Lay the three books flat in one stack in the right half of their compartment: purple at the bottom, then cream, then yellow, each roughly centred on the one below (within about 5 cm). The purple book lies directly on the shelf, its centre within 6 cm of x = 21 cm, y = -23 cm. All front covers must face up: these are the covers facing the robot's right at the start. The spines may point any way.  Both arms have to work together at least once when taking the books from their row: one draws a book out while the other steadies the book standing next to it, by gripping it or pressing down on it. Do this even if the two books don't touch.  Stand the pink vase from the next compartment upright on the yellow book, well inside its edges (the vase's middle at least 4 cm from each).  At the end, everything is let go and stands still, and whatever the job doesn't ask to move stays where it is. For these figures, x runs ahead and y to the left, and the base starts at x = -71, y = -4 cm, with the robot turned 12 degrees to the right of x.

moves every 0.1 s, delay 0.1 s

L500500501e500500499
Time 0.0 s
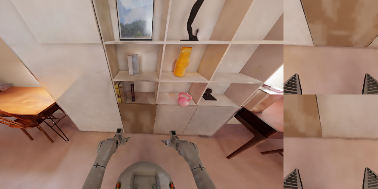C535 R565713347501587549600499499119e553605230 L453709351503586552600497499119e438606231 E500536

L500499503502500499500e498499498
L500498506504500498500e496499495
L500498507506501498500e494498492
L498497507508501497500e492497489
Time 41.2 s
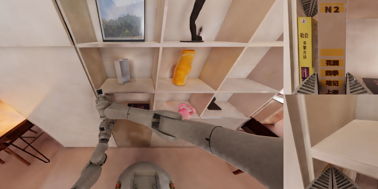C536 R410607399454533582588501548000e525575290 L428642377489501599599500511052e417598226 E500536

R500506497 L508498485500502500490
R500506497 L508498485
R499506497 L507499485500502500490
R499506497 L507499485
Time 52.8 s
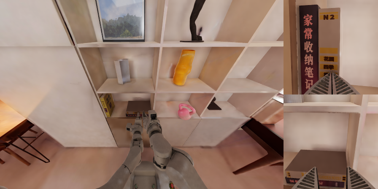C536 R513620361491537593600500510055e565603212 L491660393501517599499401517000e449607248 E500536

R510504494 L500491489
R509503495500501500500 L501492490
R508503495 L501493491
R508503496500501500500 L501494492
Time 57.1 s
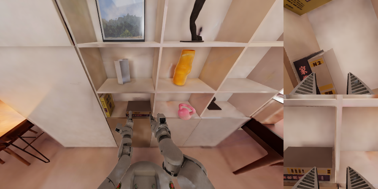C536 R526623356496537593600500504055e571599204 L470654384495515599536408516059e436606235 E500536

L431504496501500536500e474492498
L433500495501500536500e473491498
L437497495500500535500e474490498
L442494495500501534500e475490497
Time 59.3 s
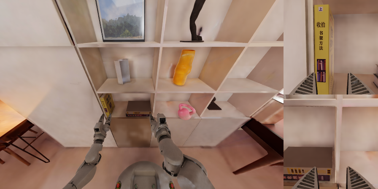C536 R526623356496537593600500504055e571599204 L416649379490500599599499510059e413597234 E500536

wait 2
L498500506
L497500512500501500500
L498500515
L498500514500501501500
L499501514
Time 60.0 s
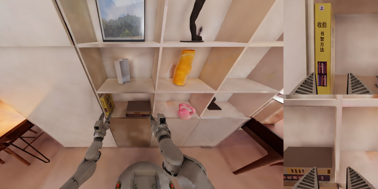C536 R526623356496537593600500504055e571599204 L414648384490500600600500510059e413597237 E500536

L499502514
L500502512499501499500
L501502512
L502502513
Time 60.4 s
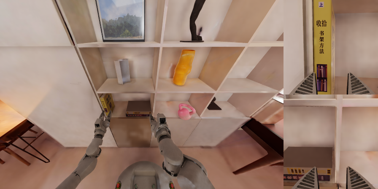C536 R526623356496537593600500504055e571599204 L414648389491500600600499509059e413597242 E500536

L506502511
L510502509
L512503507
L513502507
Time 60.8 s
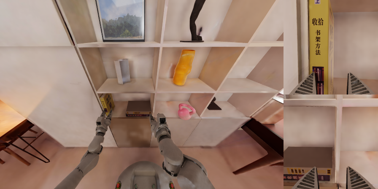C536 R526623356496537593600500504055e571599204 L415648393491500600600499509059e414598245 E500536

L514502507
L514502507
L513502507
L513502507
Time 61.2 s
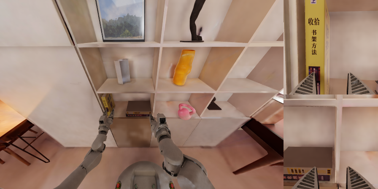C536 R526623356496537593600500504055e571599204 L419648395491500600600499509059e416599246 E500536

L508502498
L503502491
L500504488
L496502488
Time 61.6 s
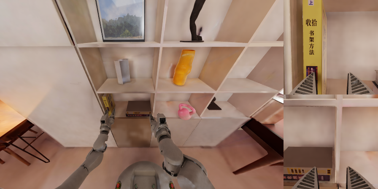C536 R526623356496537593600500504055e571599204 L422648395491500600600499509059e416599246 E500536

L494499490
L493498491
L494499492
L491498494
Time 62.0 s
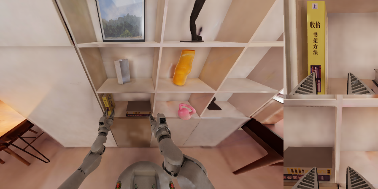C536 R526623356496537593600500504055e571599204 L420647392492500600600499508059e414598243 E500536

L488496496
L490496497
L491496496
L489495496
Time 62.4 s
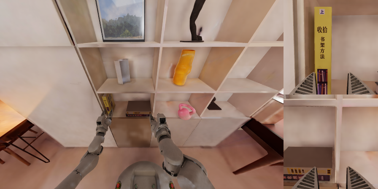C536 R526623356496537593600500504055e571599204 L417645391491500600600499509059e412597241 E500536

L490496497
L495500498
L498502498
L499503498
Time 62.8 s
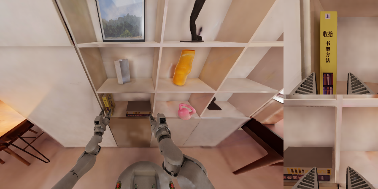C536 R526623356496537593600500504055e571599204 L414643390492500600600499508059e410596239 E500536

L499503498
L499502499
L499502499
L499502499
L499502499
L499502499
L499502499
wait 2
L499501505500498500500
L499501511500496500500
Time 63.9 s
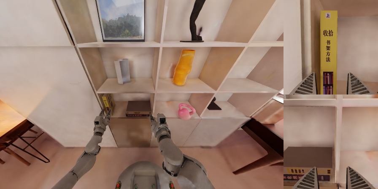C536 R526623356496537593600500504055e571599204 L414643390491501600600499509059e410596240 E500536

L502499516500496501500
L504499516500497501500
L503499511
L504499510
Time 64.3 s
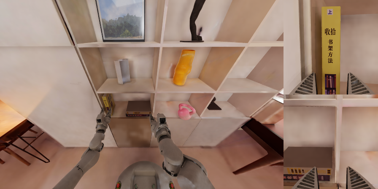C536 R526623356496537593600500504055e571599204 L413643394486501599599500514059e413597243 E500536

L503500510
L502499511
L502499511
L502499510
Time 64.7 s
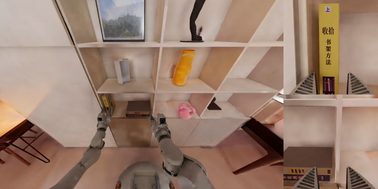C536 R526623356496537593600500504055e571599204 L413644398486501599599500514059e414598246 E500536

L501499509
L501499509
L501499507
L500499506
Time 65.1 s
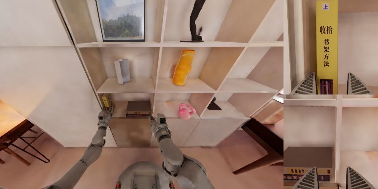C536 R526623356496537593600500504055e571599204 L413644401486501599599500514059e414598249 E500536

L500499506
L500499506
L500499506
L500499505
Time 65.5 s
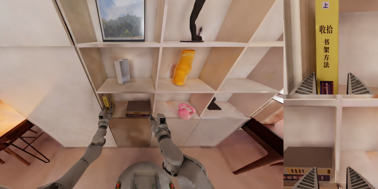C536 R526623356496537593600500504055e571599204 L413644402486501599599500514059e415598250 E500536

L500498505
L500498505
L500499504
L500499503500499500460
